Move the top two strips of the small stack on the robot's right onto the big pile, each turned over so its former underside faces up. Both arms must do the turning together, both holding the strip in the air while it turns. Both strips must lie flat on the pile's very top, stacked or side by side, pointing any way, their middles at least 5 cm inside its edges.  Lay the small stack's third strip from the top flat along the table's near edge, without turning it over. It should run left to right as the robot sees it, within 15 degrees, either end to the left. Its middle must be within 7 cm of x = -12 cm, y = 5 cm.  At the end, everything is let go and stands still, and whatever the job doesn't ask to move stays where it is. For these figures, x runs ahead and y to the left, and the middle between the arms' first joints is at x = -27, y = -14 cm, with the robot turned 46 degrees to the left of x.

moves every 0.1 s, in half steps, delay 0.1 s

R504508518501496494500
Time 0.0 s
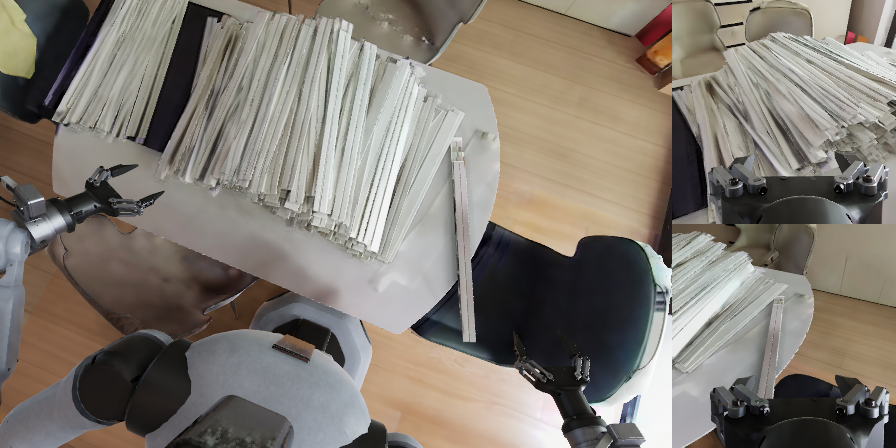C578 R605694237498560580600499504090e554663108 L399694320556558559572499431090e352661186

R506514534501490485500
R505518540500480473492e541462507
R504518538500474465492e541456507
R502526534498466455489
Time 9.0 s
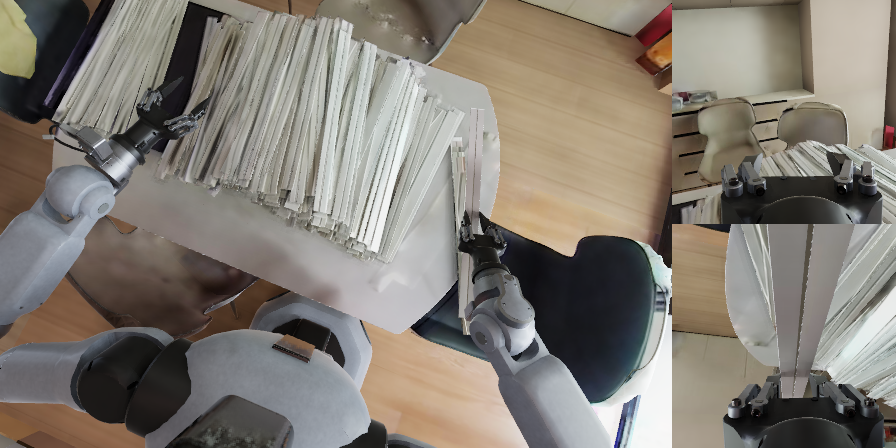C578 R579698304510559580401499513033e607639163 L435666362555516582582506443072e342655228

R442378589504510499490 L641464562531492481494
R442380595504510499490 L647478551527494484495
R442382597506510499490 L649482544527494484500
R436388599506512499490 L655490534529494485500
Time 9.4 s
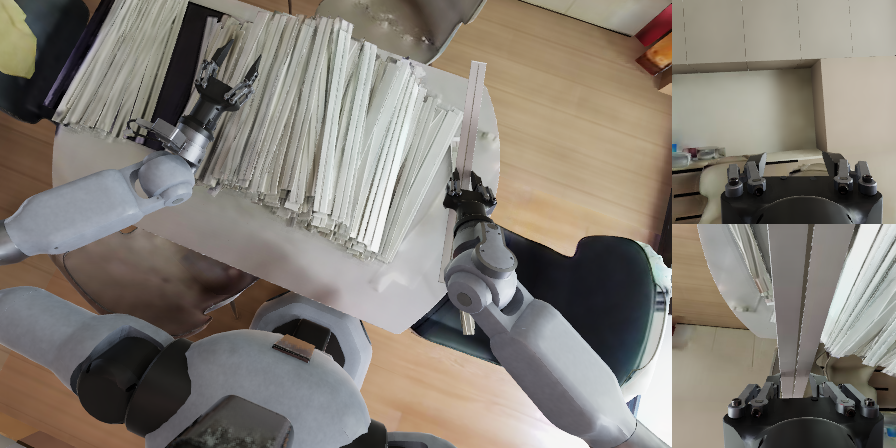C578 R569679318516559579402500520033e611629188 L459656374550489586587505450064e348639263

R436394599504512499490e449412635 L662496525529492485500
R430398600504512501490e432412626 L663496514529492483500e686552640
R433402601504514499490 L664496508531492481500e677596603
R429416594504512499490 L652500502528490479500
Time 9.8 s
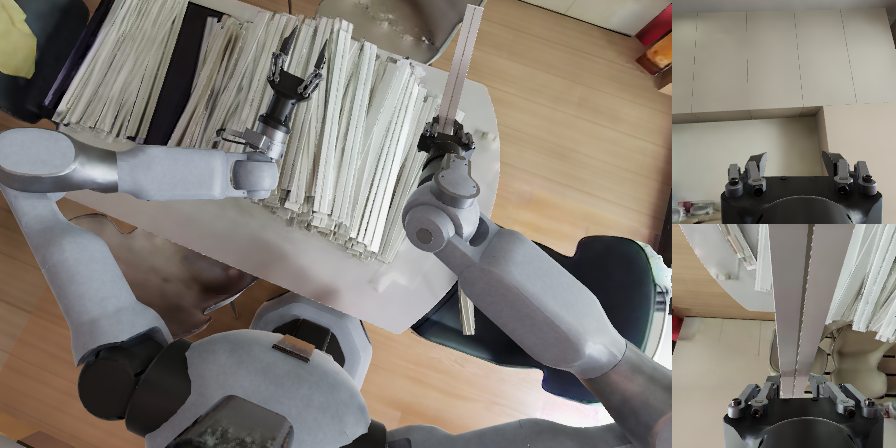C578 R555659338523559578404500528033e601612216 L492651379542463583590505457063e385632302

R432424589504510501490 L656498493527490482500
R441440575503508503490e416438562 L646492485518494488500e647598516
R447450565502506502490e418438545 L637490479511496493500e618592498
R464460551504506499490 L588468488503496495500
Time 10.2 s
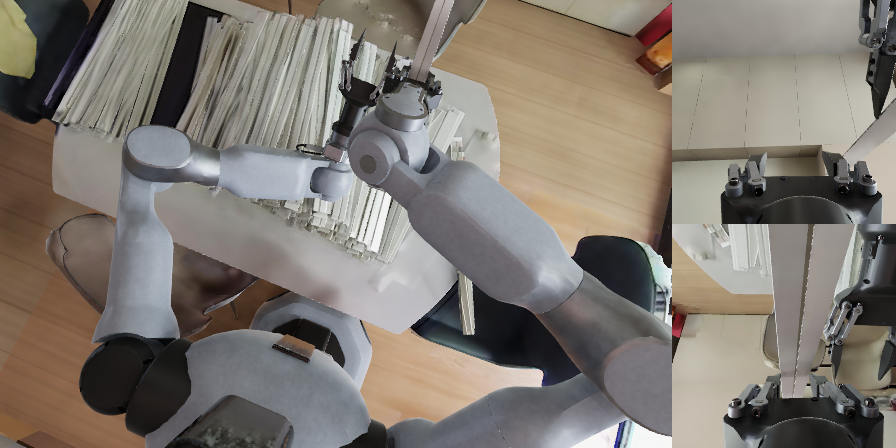C578 R539645356528558576406500535033e583600237 L528649376532443576593501462063e422652312

R468474540 L561444488
R484486522 L524436497e508496500
R494492508e482476494 L509442496e494502499
R498496502e487474487 L496470501498498498460
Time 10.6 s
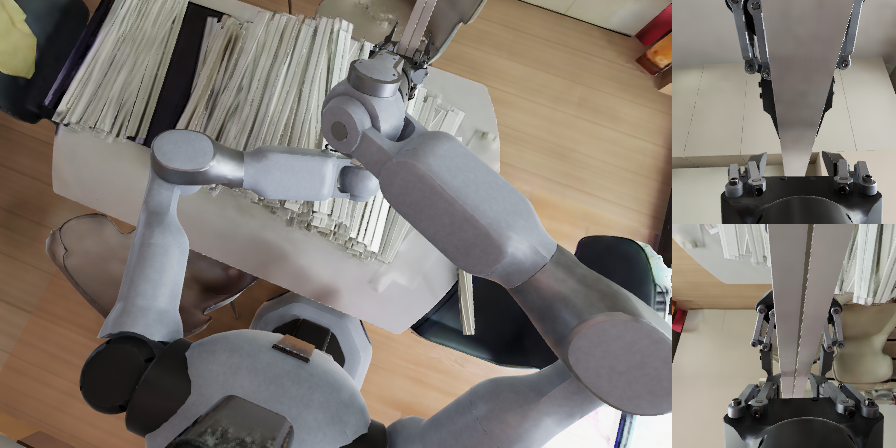C578 R534641362530558576407500536033e574595242 L539640374530442576593501463063e431655312

R500492502 L498488500498500498460
R498496502 L500496500500500498468
R504498501 L497496503500498498486
R504498501 L497496503500500498487
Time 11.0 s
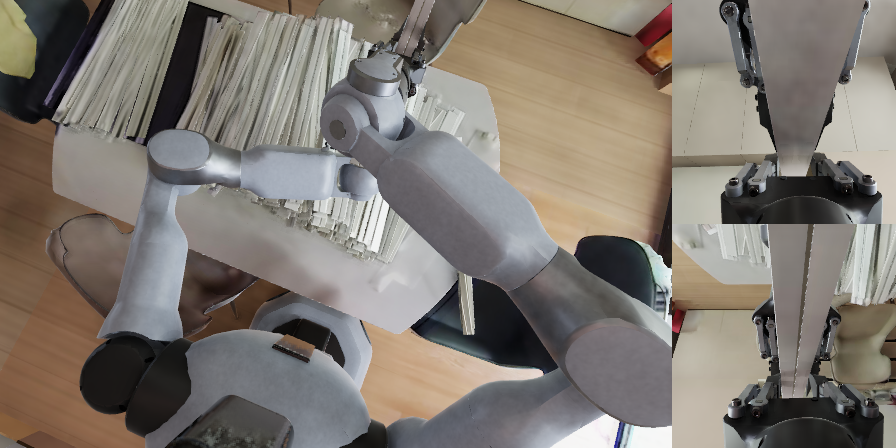C578 R534640363530558576407500536033e572592241 L539637374530443576593500463033e430655312

R504498501 L497498503500500500487
R502498502 L497498503
L497498503
L494498501
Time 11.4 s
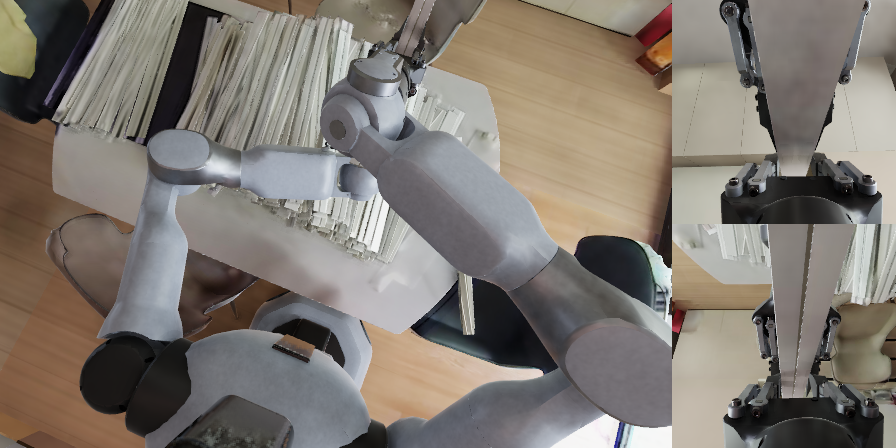C578 R534640363530557576407500536033e572592241 L539637374530443576593500463033e430655312

L494498501
R504498501 L497496503
R504498501 L498496502
R504498501 L497498503
R504498501 L496498501
R504498501 L496498501
R501502496500500500522 L497498503
R500506490500500500522 L497498503
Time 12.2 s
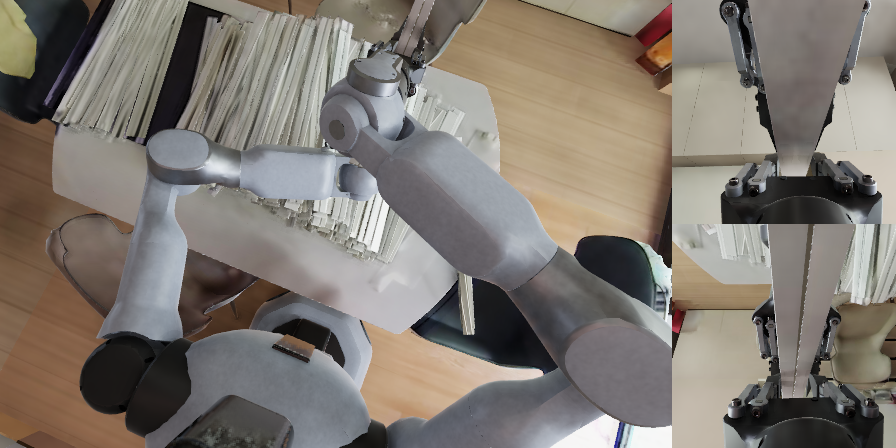C578 R534640363530557576407500536035e572592241 L539637374531443576593501463033e430655312

R495512487500500500517 L496498501
R484514485500498500505 L498498500
R485510489500496500467e490480490
R488506492498496500466e487478489
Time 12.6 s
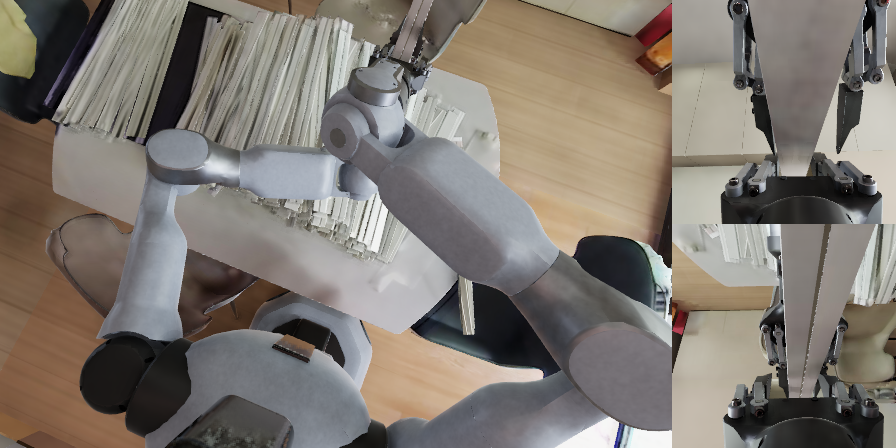C578 R534642361530557576407499537049e573592240 L538637374530443576593500463033e430655312

R494502493498500498476 Le500512498
R497506495500500498488 L493500506e500512498
R495508495502500508488 L495502505504498509490
R495508495506500519488 L495500505508498519490
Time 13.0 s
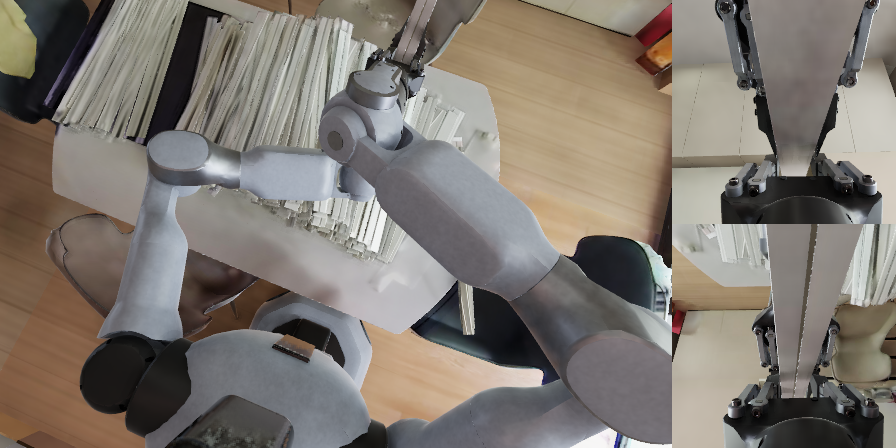C578 R534642360529557577407498537033e573590238 L540637373532443576593502463033e429655312

R493506495511498532490 L497500505513498532490
R491506496513498540490e553530472 L497502505515498540490
R489506496518498551490e564544465 L497502505519498549490
R489504496522498559490 L497502503523498558490
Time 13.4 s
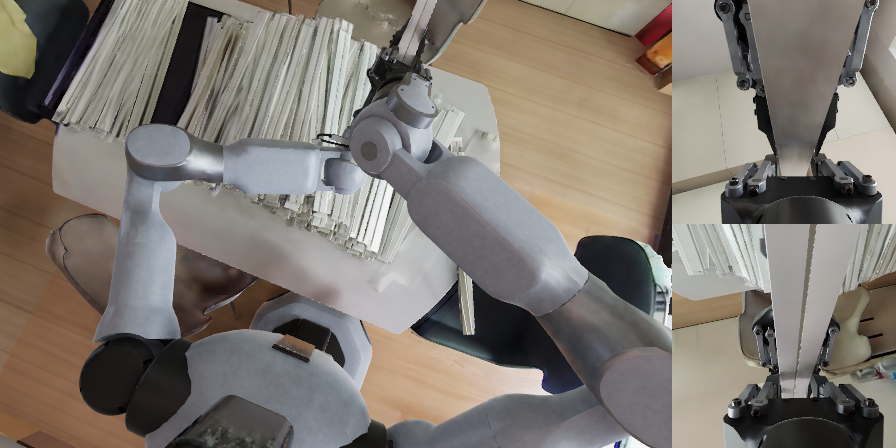C578 R533642361515554583411471535033e582596233 L541637373546445570589529464034e421649312

R488504494522498563490 L497504503524498562490
R487502495522498563490 L496502501524498562490
R488502494523498565490 L497504503525498564490
R488500494525498564490 L497504503527500564490
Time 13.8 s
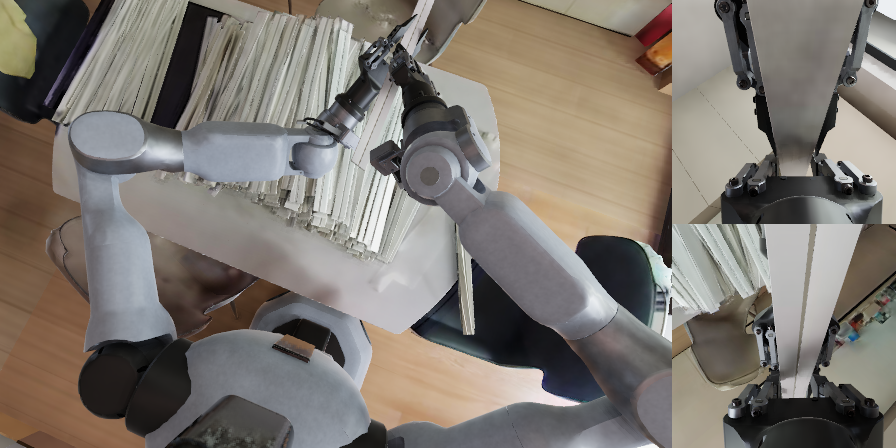C578 R532641361493540591434429526033e596611225 L542638373568459561566571474034e409634311

R488500494525498564490 L497504503527500564490
R488500494525498564490 L495506503525498564490
R488496494525498566490 L495504503525498564490
R489496496525498564490 L495502503527498564490
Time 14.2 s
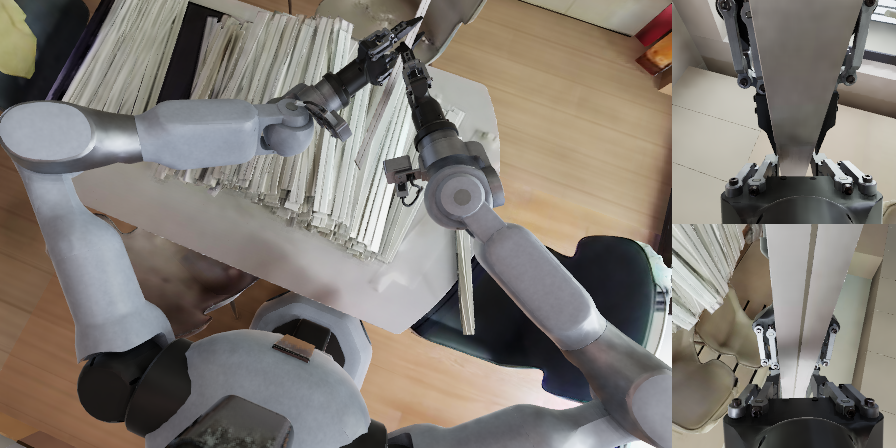C578 R532641361479515597475404509033e604631220 L542640372582485555525596490033e402616305

R491494496525498564490 L493502506527498564490
R493494495525498566490 L495504505527498566490
R493494495525498566490 L495504505527498566490
R493492495525498566490e482564520 L494502508527498566490e535418457
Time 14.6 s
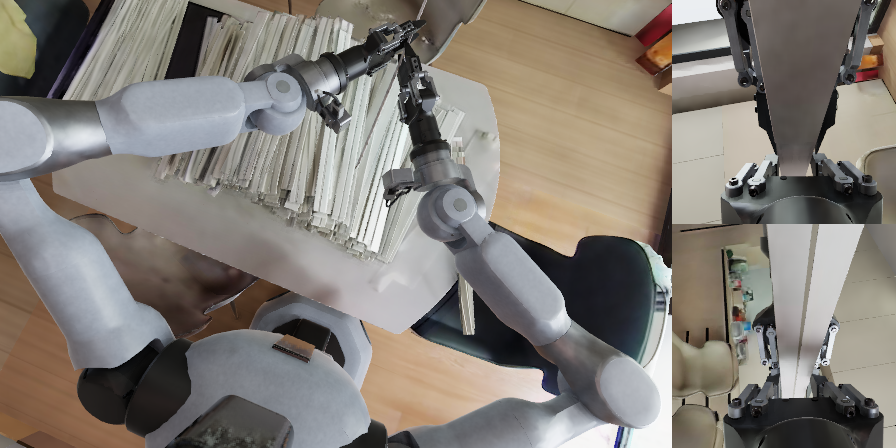C578 R532640361479486597522403491033e605651219 L542641372582514555478597508033e403597297

R495490497525498566490e478552530 L492502508527500566490e545424455
R495490497527500564490 L492500508527500564490
R497492497527500566490 L490502509527498564490
R499492496527498566490e462520560 L490502510527498564490
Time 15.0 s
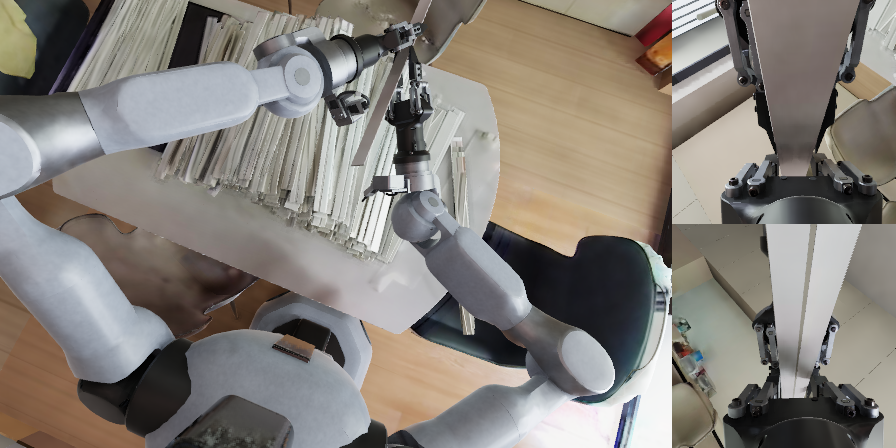C578 R532639361492461592564427475033e600664225 L541642372570540560436573525034e414581287

R499490496527498564490e458506567 L492498510529498565490
R500488498526500562490 L491498512529498565490
R500490498523500556490 L488498511525498558490e565486479
R497492497522500552490e448506561 L488500511522498552490e547502498
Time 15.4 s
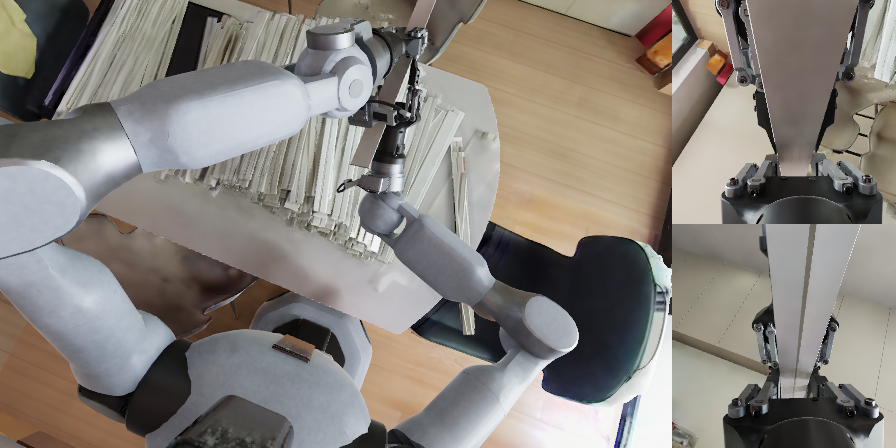C578 R533638360514446583588469465033e591669237 L540643372547555569412531536033e431570277

R502492498518500543490e458496551 L494500510518498541490
R503490497514500534490 L496498511513498532490
R502492498508500519529 L494498510508498517490e504514518
R497494497504500507529e494470518 L494498508503498505490e479522535
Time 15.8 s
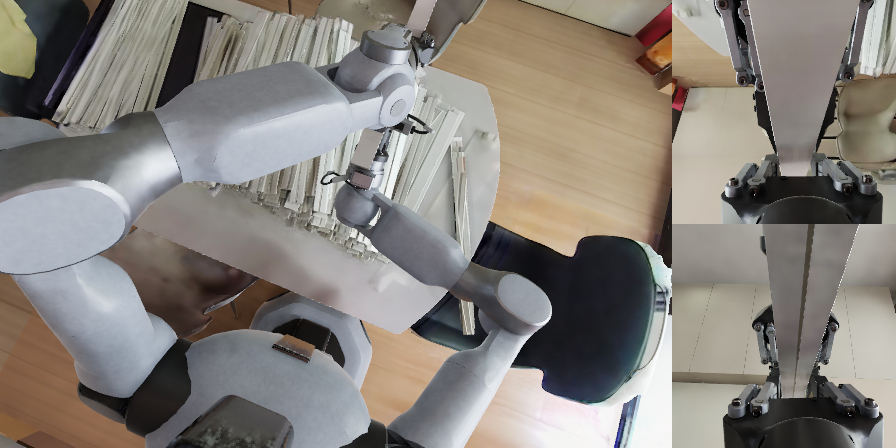C578 R533638360529443577593497463036e583670246 L539643373531558576407501537033e440570275

R503522497501500504522e499468515 L498504502
R499542496502498500506 L505502497
R526562478497500488500 Le485518524
R552568459495500477500 Le480522531
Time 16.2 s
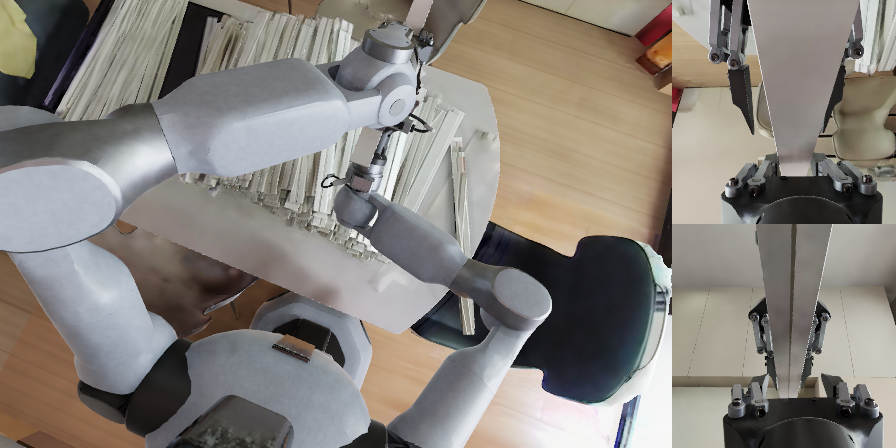C578 R534642360529442576593499464061e582667248 L539643374530558576407501536033e437573279

R562562449490500455500e574450430 L489506498
R550556448486500440500e575426425 L477502499
R548544448486500431500 L457502501
R546546449485500432500 L447502502e440510514
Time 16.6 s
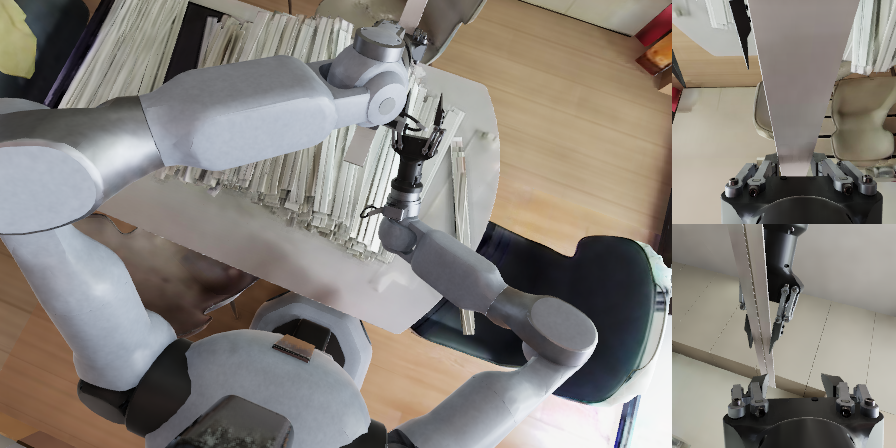C578 R545655350511441580587468464061e596660234 L536643374530558576407501536033e432575283

R547546446486500431500 L433508503e427514514
R545544447486500431500e539426411 L430516499
R547546446486500431500e531428409 L418526500
R545542447486498429500 L408530502
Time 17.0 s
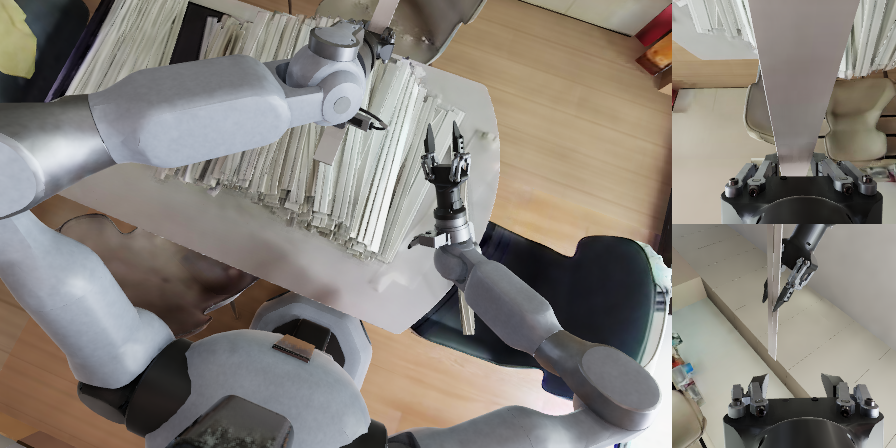C578 R556668338478455586553420471061e608645212 L521644375530557576407501536033e417577284

R547544446486500431500 L404548501500498502490
R545540447488502431500 L406558501
R541544448488500431500 L413576497
R541542448489500433500 L420582500498498502490
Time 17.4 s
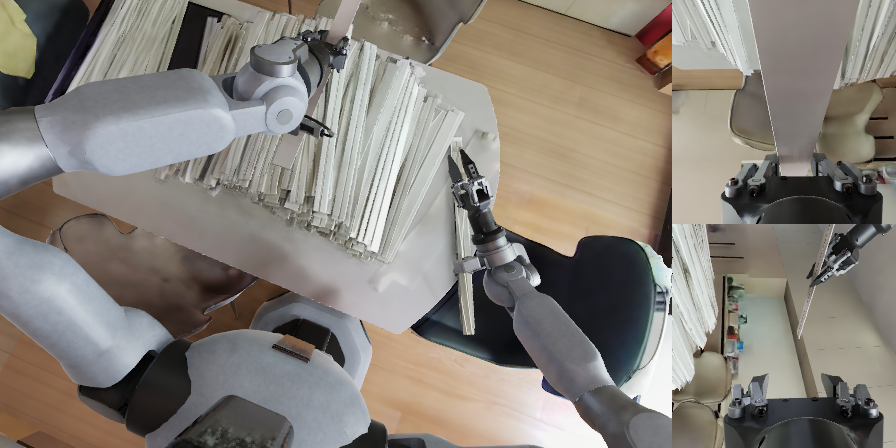C578 R566680327460482590503402482061e611635191 L502653377530557577407500536033e402581283

R539542448489500433500 L434594497
R536542449489500433500 L442602497498498500490e464544522
R534540449488500431500 L452612497e476548530
R530542450489498433500 L460616495
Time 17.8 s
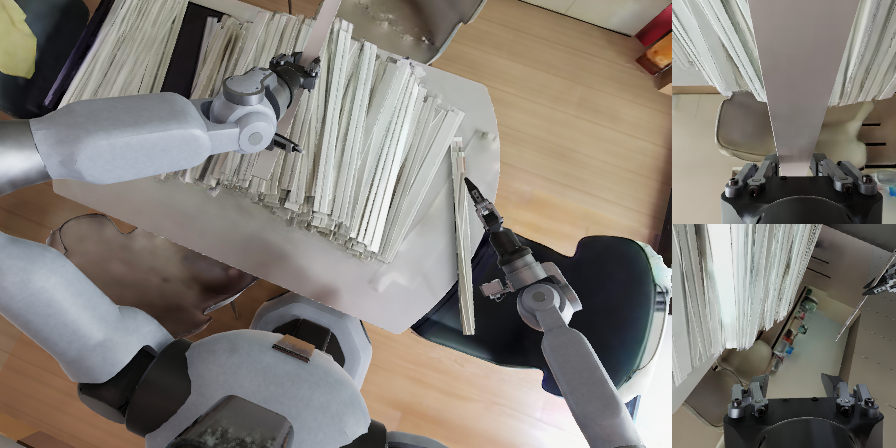C578 R576693315460514590452413492061e609634171 L489670378529556578406501534033e393588286

R524542452489498433500 L470616494
R522546452489498433500 L474614496
R514546454489498433500 L481604496
R515550456489498433500 L485598495
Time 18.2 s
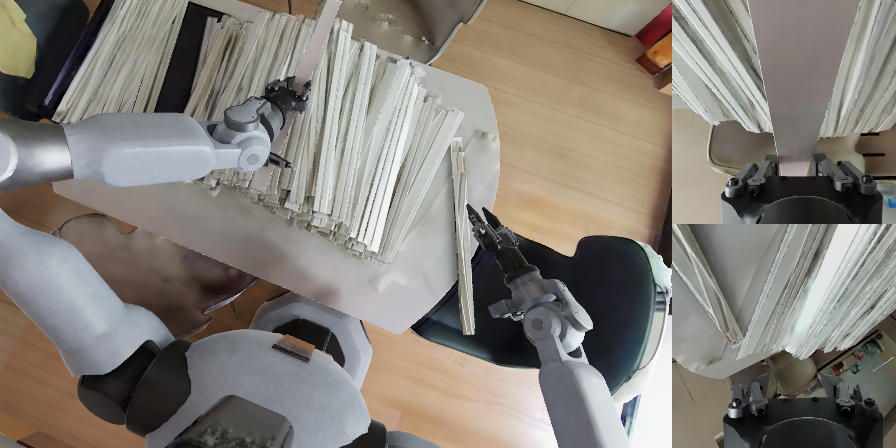C578 R585706304475542587414449500061e605642155 L484691378529556577406501534033e393596292

R508558455489496433500 L491582496
R507572451487496433500 L493572497
R497592449491496459500 L498556498
R491606453495496485500 L498548498
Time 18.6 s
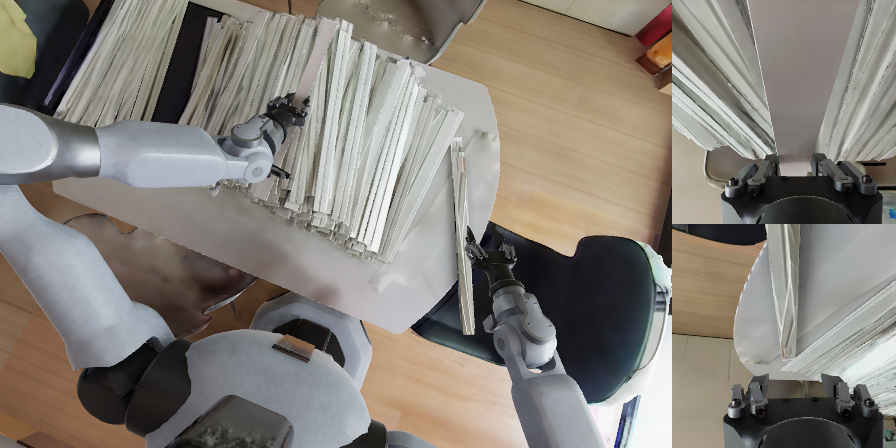C578 R591720295499555583400495502061e603645150 L482706377529557577406501534033e397602298

R496604462495498495500 L500534500
R497588476 L498526500
R495564487 L500512500
R496552493 L500506498
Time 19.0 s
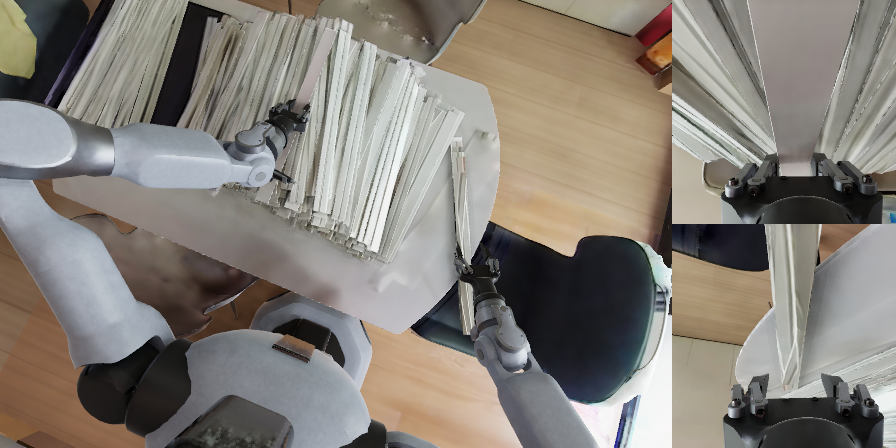C578 R590738289502556583400500502061e606640157 L482712377528557577406501534033e399605300

R496526499
R494510499e501502506
R494500501e499506494
R495496503
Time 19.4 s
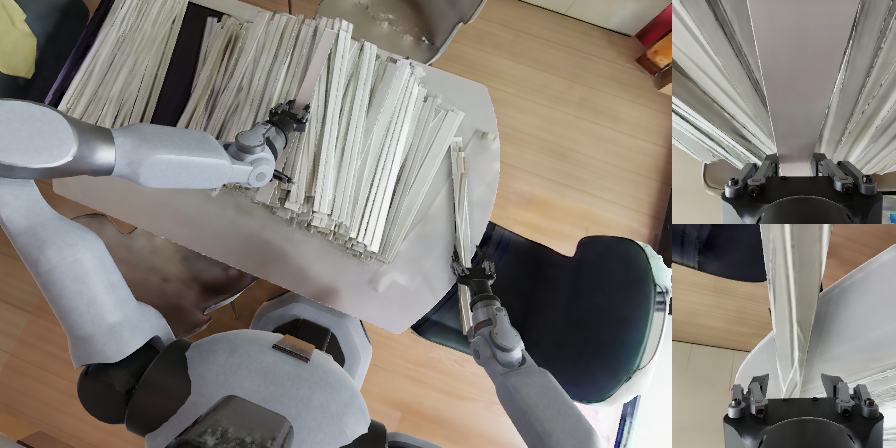C578 R590743288502557582400500502061e608638163 L482712377528557577406501534033e399605300

R495496503
R495496503
R493496504
R493496504
R493496504
R493496504
R493496504
R493498504
